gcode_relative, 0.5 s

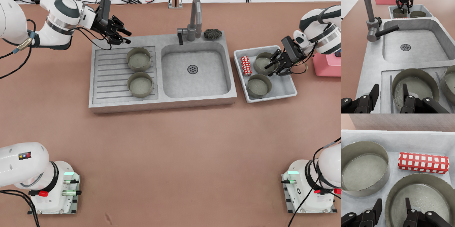R 519 -455 33, -14 61 -78, 97 23 1, 43. L 601 229 191, -1 -77 -64, -100 2 0, 43. Camera -99 33 1037, 36 1 -93, 0 -100 -1

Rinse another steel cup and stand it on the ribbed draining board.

T1 G91 G1 X-0.3 Y0.1 Z-0.2 A0.0 B0.0 C0.0 S42.4
T2 G91 G1 X-0.3 Y0.0 Z-0.2
